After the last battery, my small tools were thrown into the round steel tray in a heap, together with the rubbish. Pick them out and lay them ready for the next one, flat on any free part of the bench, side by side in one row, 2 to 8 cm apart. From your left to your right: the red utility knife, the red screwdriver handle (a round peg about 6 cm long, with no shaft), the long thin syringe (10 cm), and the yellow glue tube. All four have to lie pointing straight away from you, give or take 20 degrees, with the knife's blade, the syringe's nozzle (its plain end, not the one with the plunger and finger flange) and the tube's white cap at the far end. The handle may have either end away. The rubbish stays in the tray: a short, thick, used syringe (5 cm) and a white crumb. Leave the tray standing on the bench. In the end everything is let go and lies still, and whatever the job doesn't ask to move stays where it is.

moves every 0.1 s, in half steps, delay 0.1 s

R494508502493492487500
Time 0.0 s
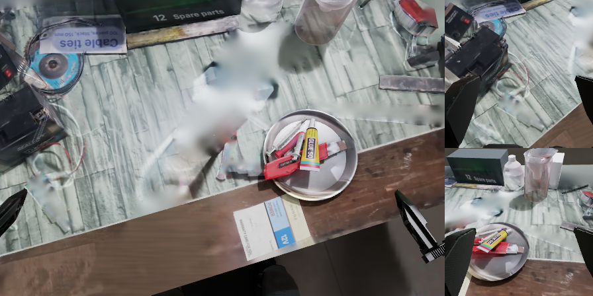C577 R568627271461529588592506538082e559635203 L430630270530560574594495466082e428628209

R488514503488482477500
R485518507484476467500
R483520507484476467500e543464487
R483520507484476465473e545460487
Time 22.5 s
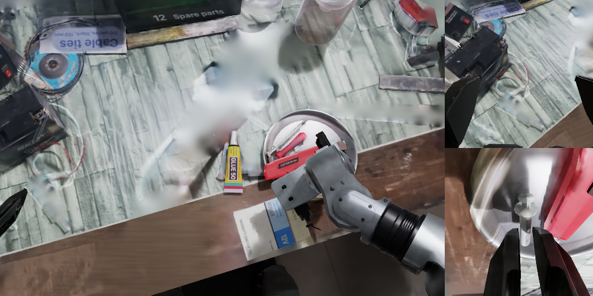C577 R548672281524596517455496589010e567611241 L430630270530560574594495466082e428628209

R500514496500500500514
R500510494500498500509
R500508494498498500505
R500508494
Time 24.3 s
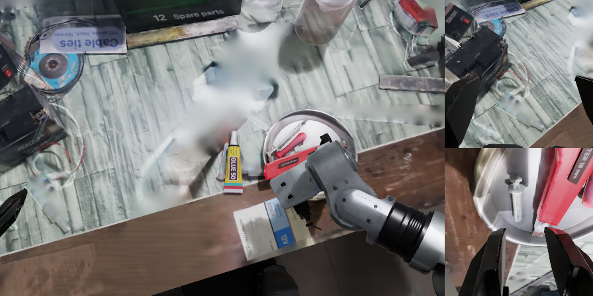C577 R545665281522596518457494590038e567608243 L430630270530560574594495466082e428628209

R455482519507514513500e474486528
R471496508504512506500
R480506503502510504500
R481504507504510502500
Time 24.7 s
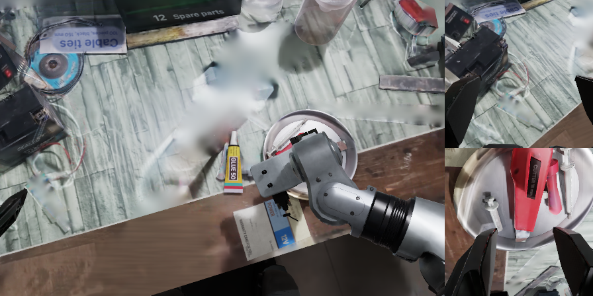C577 R538663284517597520464488592046e563607247 L430630270530560574594495466082e428628209

R483502511506508502500
R491504511506506500500
R495506510506504500500e491490511
R495508508e491490511
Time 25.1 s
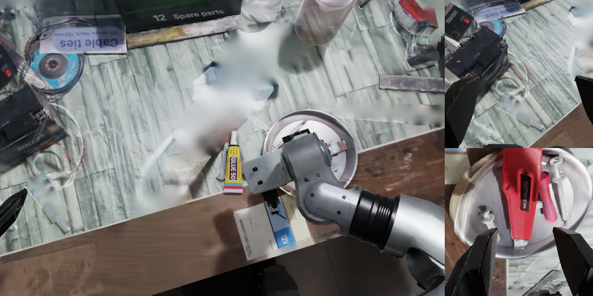C577 R535664285517596521467485593046e561609248 L430630270530560574594495466082e428628209

R498512500
R500516500
R498508500
R500504500
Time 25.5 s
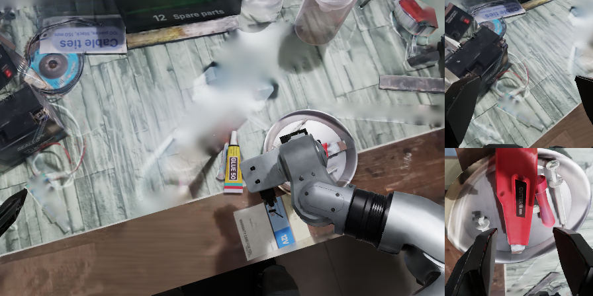C577 R535666286517596522468484593046e560608249 L430630270530560574594495466082e428628209

hold
hold
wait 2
R500502500500500502493
R504504500500498500493
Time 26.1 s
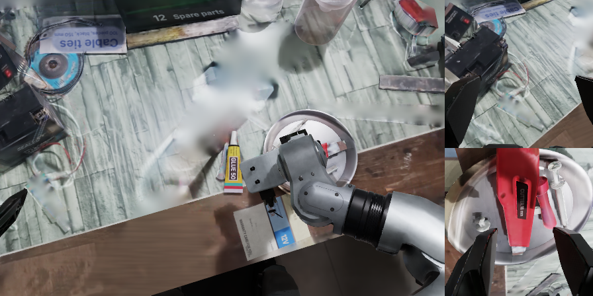C577 R535667285517596522468484593044e560608249 L430630270530560574594495466082e428628209

R504508500
R506508502500496500500
R506514500
R502520500
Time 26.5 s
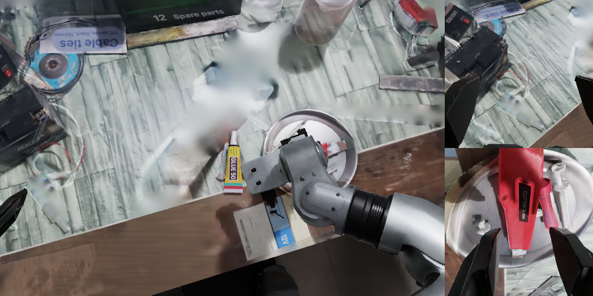C577 R535668285516596522466485593040e560609248 L430630270530560574594495466082e428628209

R502522500
R500524500
R502520500
R500518502
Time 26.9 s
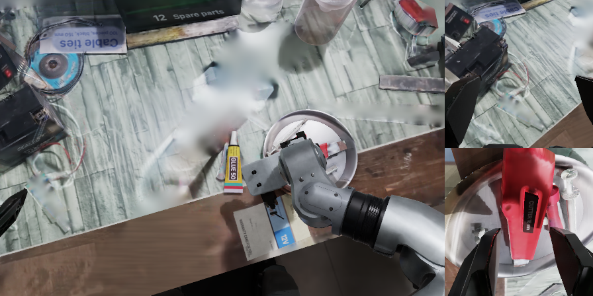C577 R536672285516596522466485593040e559611248 L430630270530560574594495466082e428628209

R500510502
R500506500
R500502498500500500479
R500498498500500500479
